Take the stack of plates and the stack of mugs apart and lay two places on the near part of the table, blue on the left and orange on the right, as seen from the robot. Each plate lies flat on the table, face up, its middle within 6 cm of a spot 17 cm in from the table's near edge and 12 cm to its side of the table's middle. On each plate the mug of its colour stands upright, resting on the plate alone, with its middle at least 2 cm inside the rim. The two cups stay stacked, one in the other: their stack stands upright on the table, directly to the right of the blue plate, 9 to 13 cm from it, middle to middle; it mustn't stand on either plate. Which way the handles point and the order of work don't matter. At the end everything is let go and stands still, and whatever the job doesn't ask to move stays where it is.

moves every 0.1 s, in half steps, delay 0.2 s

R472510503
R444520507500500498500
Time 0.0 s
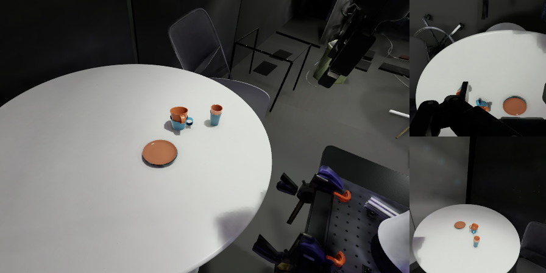C544 R562548343494597522452516414088e667473266

R446518505
R430526507498500494500
R417528510498502494500
R403532511
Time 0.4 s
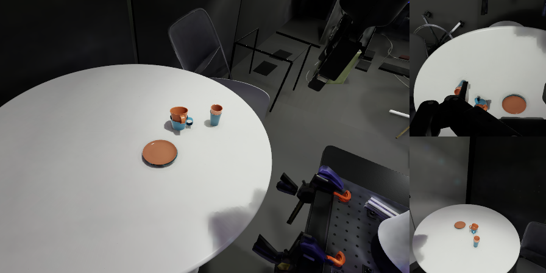C544 R557551343494597522453517413088e662469268

R417528510
R415532512498502494500
R411536512498502494500
R403540513500502494500
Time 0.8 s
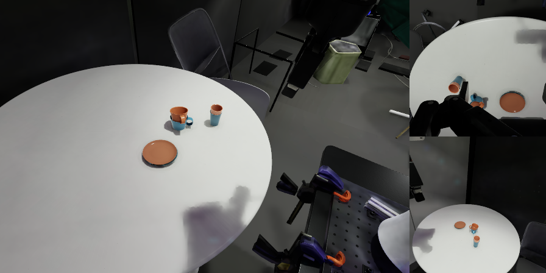C544 R546556344496597522454518413088e651462274

R419532514
R419536518500502494500
R417540522502502494500
R411544526502502494500
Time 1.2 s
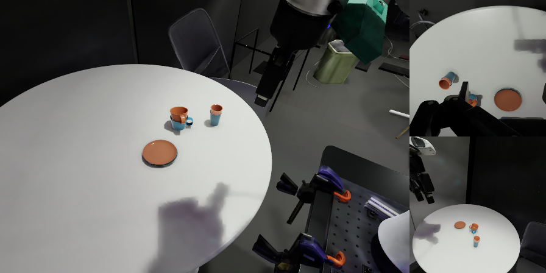C544 R536562344498598521454518413088e638457281

R425536522
R423542524
R421544528502502494500
R413550528504500494500
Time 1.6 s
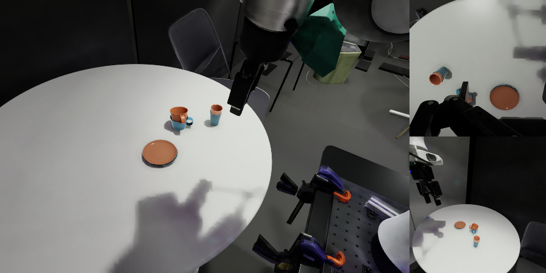C544 R526569345500598521454518413088e626455288

R427542524
R423546524
R421550526502502496500
R415554526
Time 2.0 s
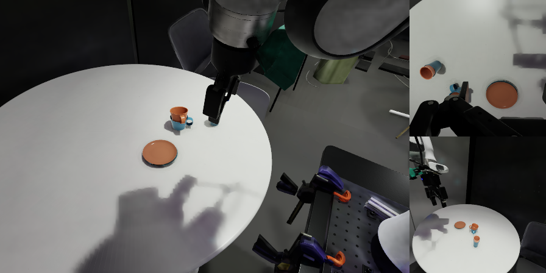C544 R516576346502598521455520413088e614456295

R427546522
R425552522502502496500
R423554522
R415560522502502496500
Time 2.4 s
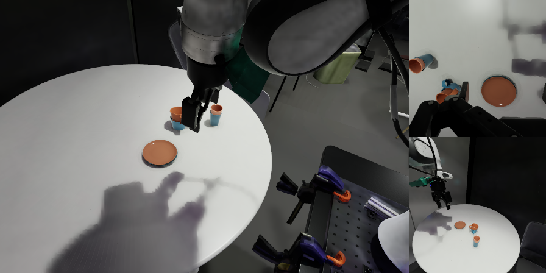C544 R508583348504598521456521413088e602459302

R427550518
R427554518502500496500
R425558518
R419564518504500496500
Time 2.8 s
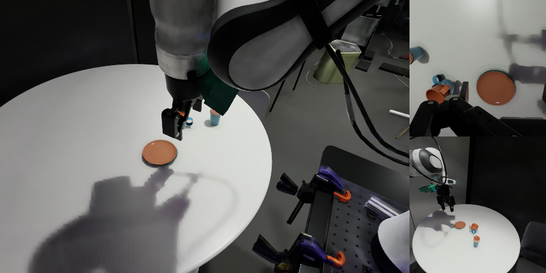C544 R499591349506598521456522413088e592463308

R431554515
R433560517
R433564519504502494500
R433568523504502494500
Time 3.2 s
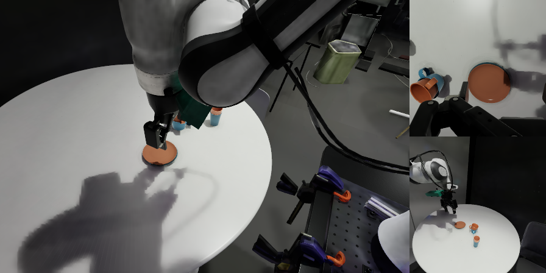C544 R491600350507598521457522413088e582470313

R443554521504502494500
R451552522504502494500
R459544520506502494500
R465538520506502494500
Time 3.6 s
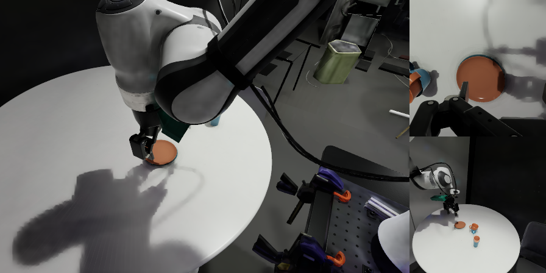C544 R483609350508598520457522412088e574477317

R469532519506502494500
R473524517506502496500
R477520517506502496500
R481516517506502496500
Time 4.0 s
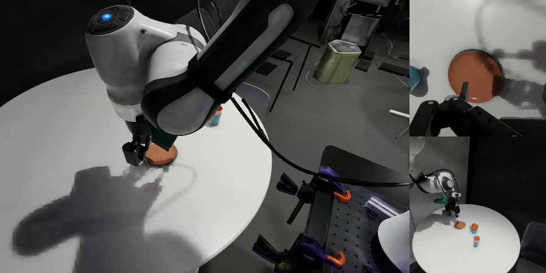C544 R480615351510597520457522412088e569482318

R483514517506500496500
R485514515506500496500
R485514515506502496500
R487512515506502496500
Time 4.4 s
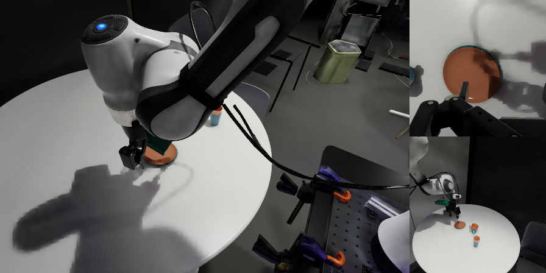C544 R478618351510597520458522412088e566485319

R489506515508502496500
R491500516508502496500
R493496514506500496500
R493494514506500496500
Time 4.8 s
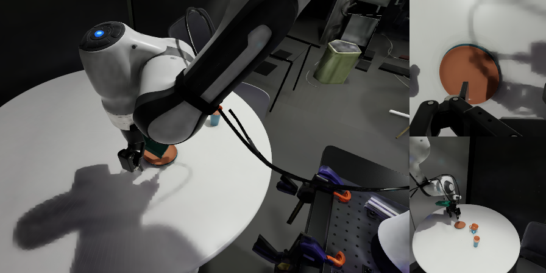C544 R477621352510597520457523412088e565486319

R495494514506500496500
R495496512
R496500506
hold
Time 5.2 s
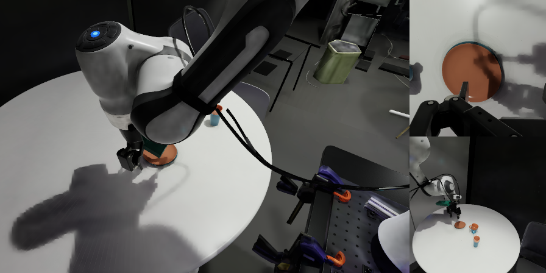C544 R477620353511597522458525413088e564487319

hold
hold
hold
hold
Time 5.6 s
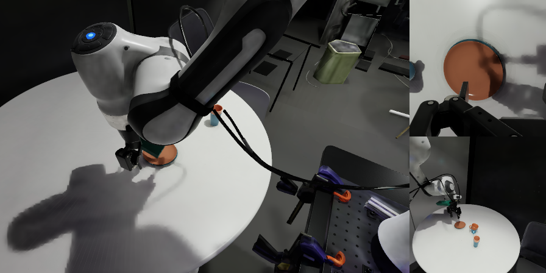C544 R476620353512597523458526413088e564488319

hold
R498512502500500502460
R494524504500500502460
R494526504500500502460
R494530506500500502460
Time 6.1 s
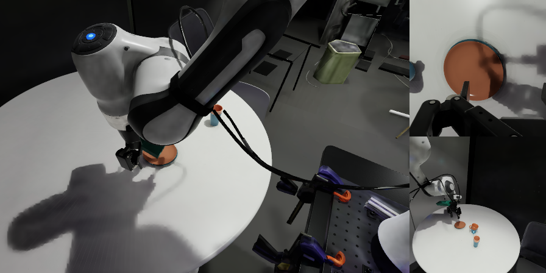C544 R476621353512596523458526413076e563488319

R492530506500500502460
R492530506500500504462
R490522504500500504472
R490520504498500504481
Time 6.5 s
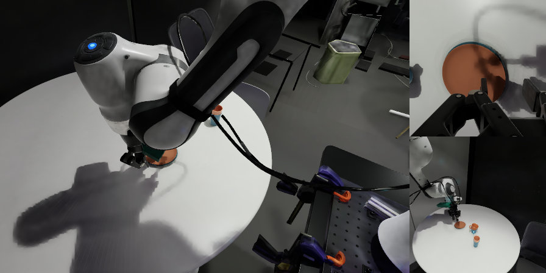C544 R477625354514596524458527414038e562490320

R490520504498498506491
R492518504
R492520504
R494520504
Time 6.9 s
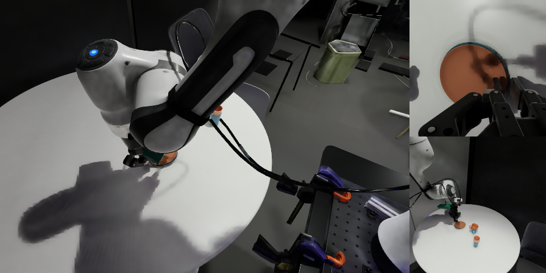C544 R477627355514596523457527414019e561492320

R492516502
R492510502
R490506500
R490504500
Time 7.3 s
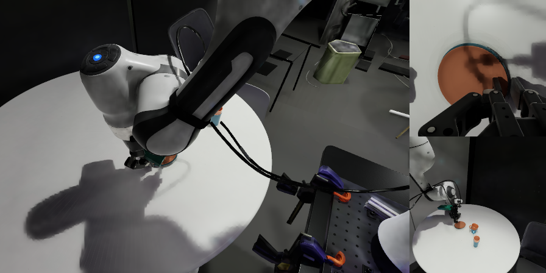C544 R477629355514596523457527414019e561493321

R490504500
R492504500
R494504500
hold
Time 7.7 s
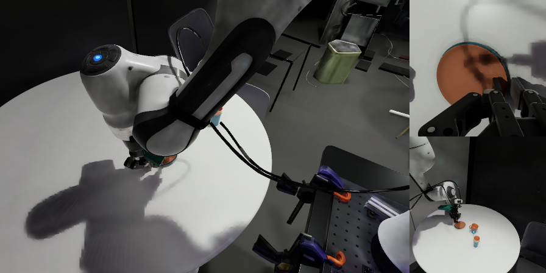C544 R476629355512597523457526413019e561493321

hold
hold
hold
hold
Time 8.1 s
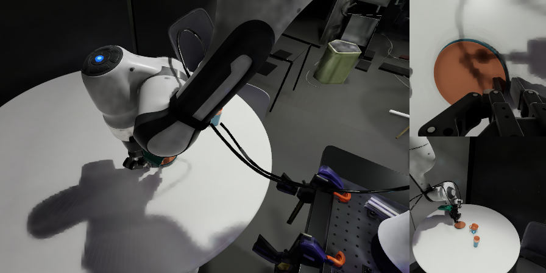C544 R476630355511597523457526413019e560493321

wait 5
R504498500500500498480
R504498500500500498480
R504498498500500498483
R502498498500500498492
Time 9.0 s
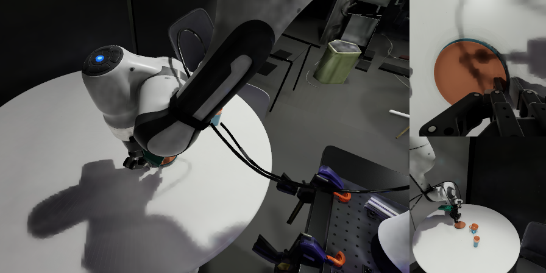C544 R476630355511597523457526413007e560493321

R510476494
R519454489500502498500
R546442492502504498500
R572434496502506498496
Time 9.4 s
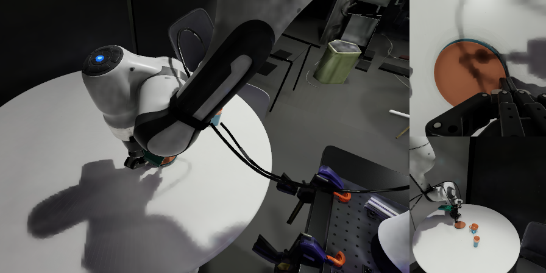C544 R476629355511597523458526413003e561492320

R596434499502508496496
R608446507502510498496
R611456515502510498496
R611464519502510500496
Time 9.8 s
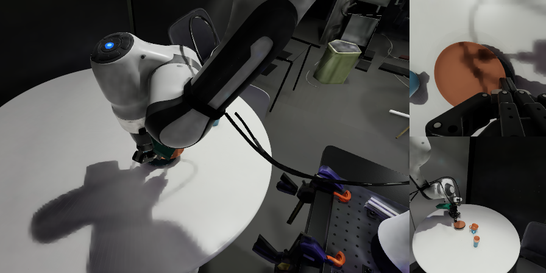C544 R485622356513596524457527414003e567485319

R581474514502508502496
R579478516504508502497
R579482520504508502497
R589484524504508502497
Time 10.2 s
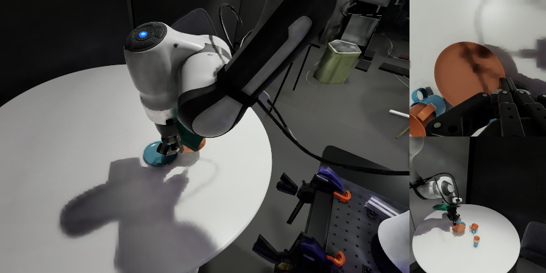C544 R499619360515596524455528415003e573478319

R569486519504508504497
R571488521504508504497
R573492526504508504497
R583496530504508504497
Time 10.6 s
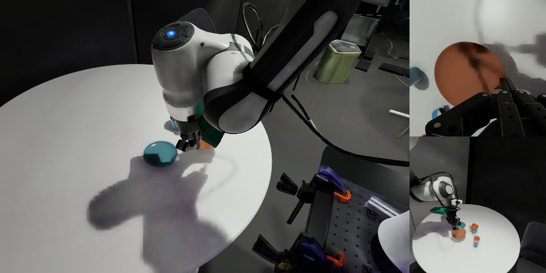C544 R510620364517596524453529416003e578474319

R563494523504508504497
R559502521504508504497
R549506516504508504497
R545510516504508504497
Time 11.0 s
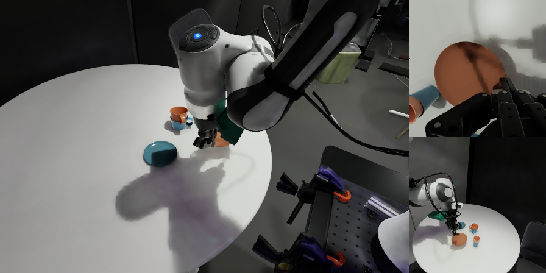C544 R520621368517595525452530418003e581472320

R537510516504508504497
R523512511504506504497
R512516509502506504497
R504518504502506504497
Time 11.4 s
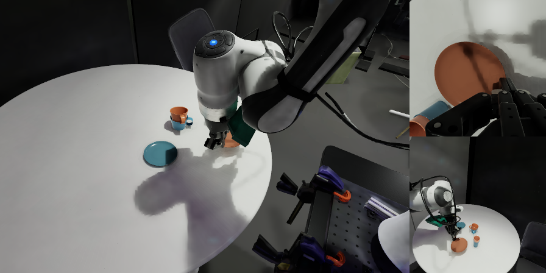C544 R527624370518595525451531419003e582472321

R500520506502506504497
R498520506502506504497
R496522506502504504497
R494522506
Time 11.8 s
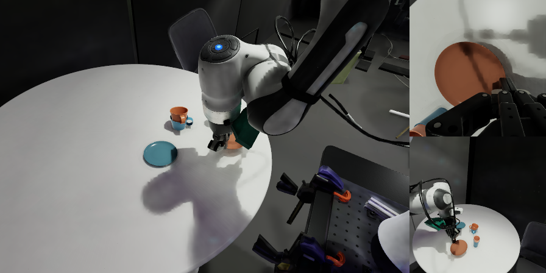C544 R529626370518595525450531419003e581473321

R492524506
R490518506504504502497
R490512508504504502497
R488506507504504502497
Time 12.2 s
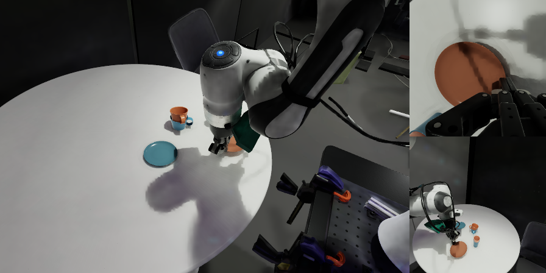C544 R529629370517595525450530419003e580474322

R486502509504504502497
R484502509504504502497
R484502509504504502497
R486502507
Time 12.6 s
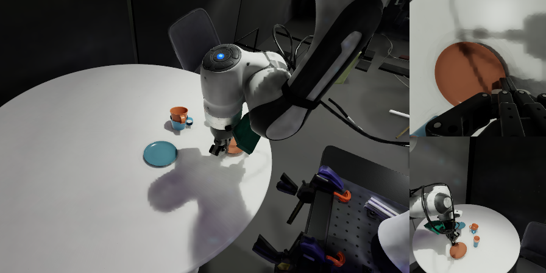C544 R530629370518595525450530419003e580474322

R490504506
R494504504
hold
hold
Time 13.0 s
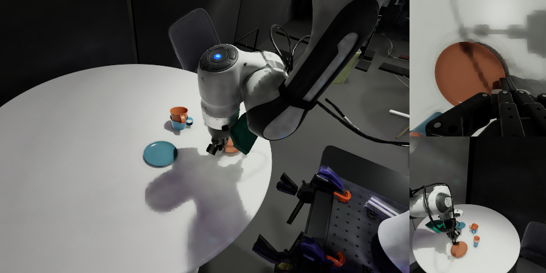C544 R528630371517595526449531420003e579475322

hold
hold
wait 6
R502498500500500502516
R502496500500500502516
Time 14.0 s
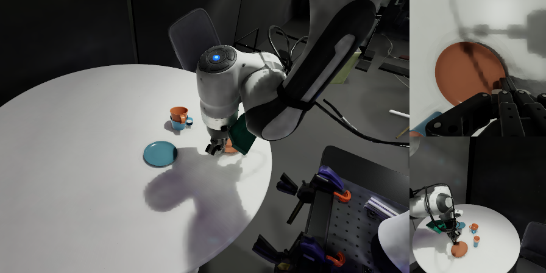C544 R528630371517595526449531420003e578475322

R498474494500500500516
R494452490498500500507
R469442480498498500500
R447438469496496500500
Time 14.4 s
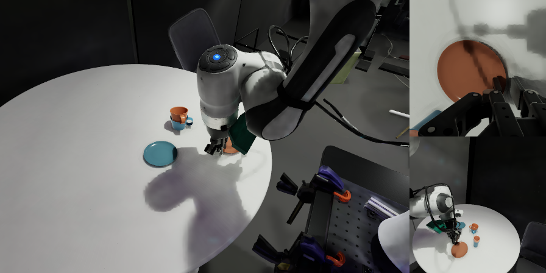C544 R526629371516595527448531420019e579475322

R436442465494496498500
R426458464494494496500
R420472464494494496500
R416484464494494496500
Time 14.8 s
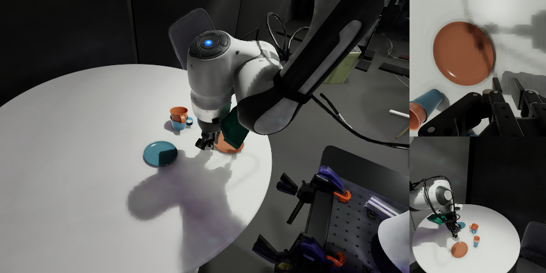C544 R517621368513595527450530419019e580473319

R412498462492494496500
R408510463492494494500
R406516463492496494500
R404522465492496494500
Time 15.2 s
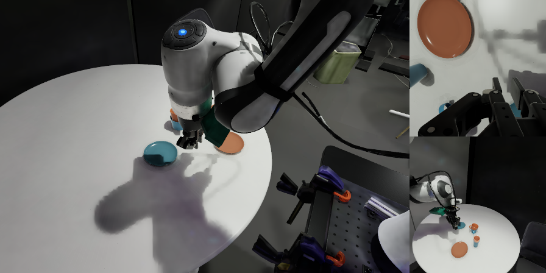C544 R504618363511596527452529417019e577475318

R404526465492494496500
R409526468492494496500
R435522475492496494500
R445522477492498494500
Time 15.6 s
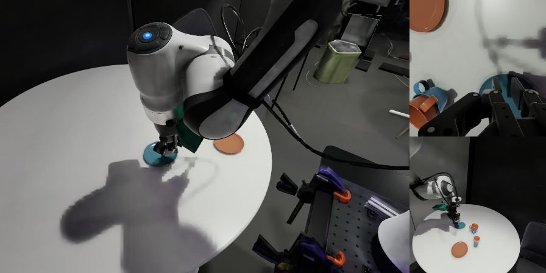C544 R491620359510596527455529415019e571480318

R453522480492498494500
R455520478492498494500
R461520478492498494500
R469516478492498494500
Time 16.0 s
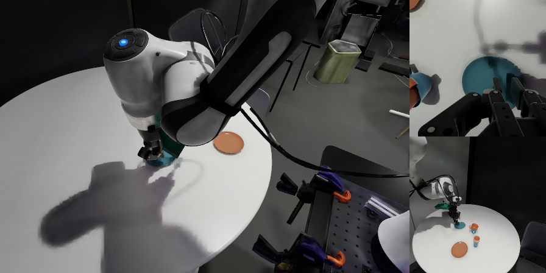C544 R483622357510596527456528415019e567484318

R475516481492500496500
R479516483490500496500
R481516483492500494500
R481516481492500494500
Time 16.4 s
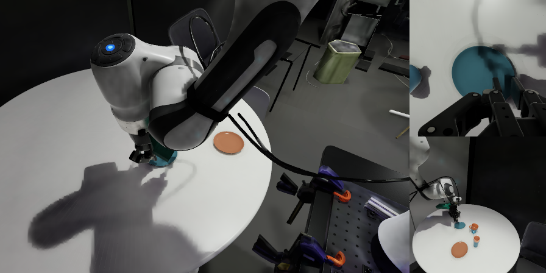C544 R479623356509596527457528414019e564487318

R481516481492498494500
R485514481492500494500
R491510484492500494500
R495508484492500494500
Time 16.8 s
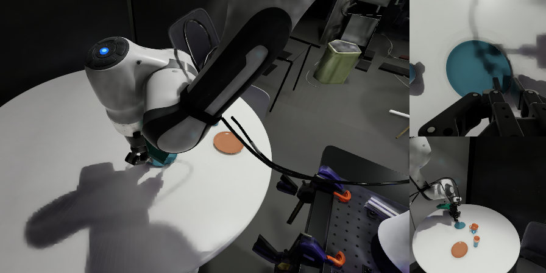C544 R477625355509596527457528414019e563489318

R497506484492500494500
R499506484492500494500
R499504484492500494500
R499504488494500496500
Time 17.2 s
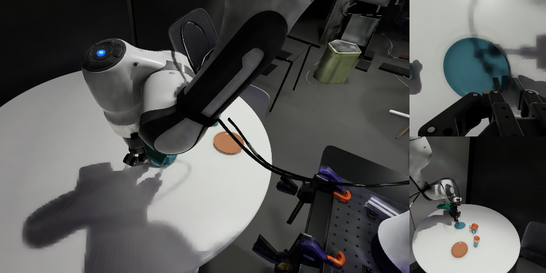C544 R476625355510596526458528414019e562490319

R498504494
hold
hold
hold
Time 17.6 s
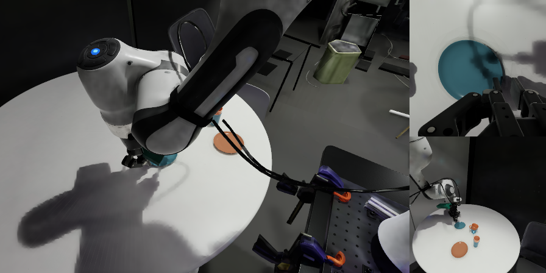C544 R476626353512597524458526413019e561491319

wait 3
R502504504
R504510506
R504516508
R504520510
R503522512
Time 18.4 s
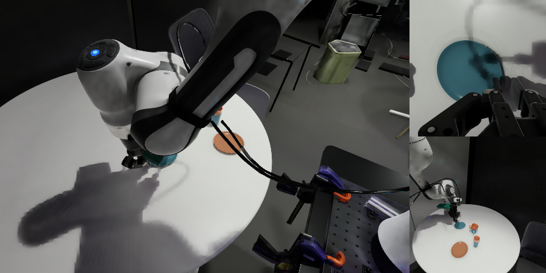C544 R476627353512597523458526413019e561491319

R499518512
R497516512
R495516512
R495512512
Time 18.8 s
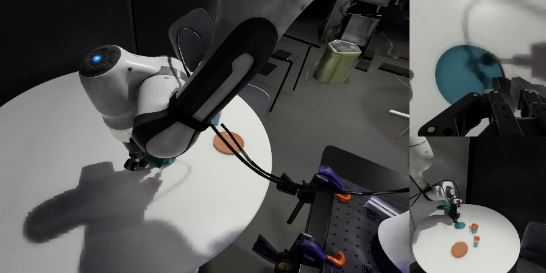C544 R477629354513596523458526413019e560492319

R495508512
R494506510
R494504510
R494504510
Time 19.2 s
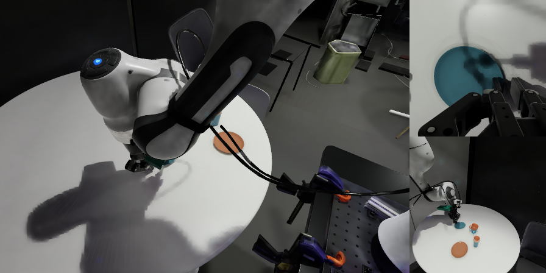C544 R478630354514596523458526413019e560493319

R494504510
R496504508
R498504506
hold
hold
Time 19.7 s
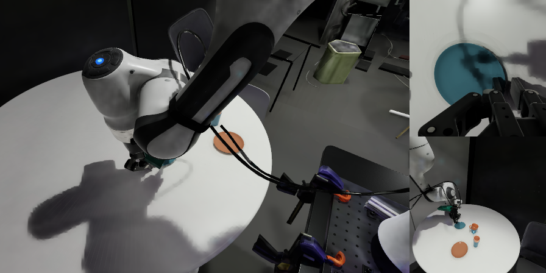C544 R477631355512597523458526413019e560493320

hold
hold
hold
hold
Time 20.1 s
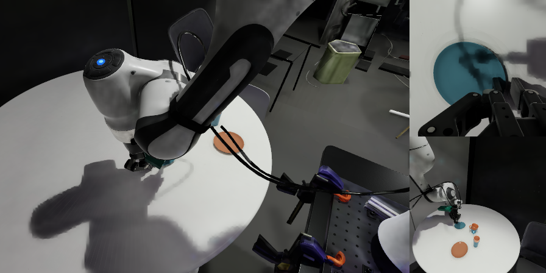C544 R477631355512597523458526413019e560494320

hold
R502498500500502500480
R502498498500502500480
R502498498500502500482
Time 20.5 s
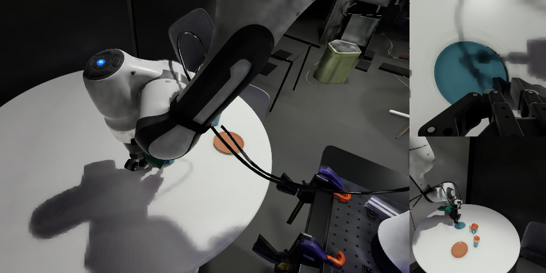C544 R477631355512597524459526413017e560494320

R502498498500502500492
R504474494
R509450488
R524440465
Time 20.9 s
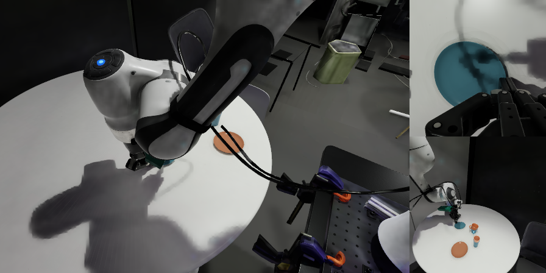C544 R477631355511597524458526413003e560493319

R543436442502500498496
R560440423
R570450411
R575460408504500494496
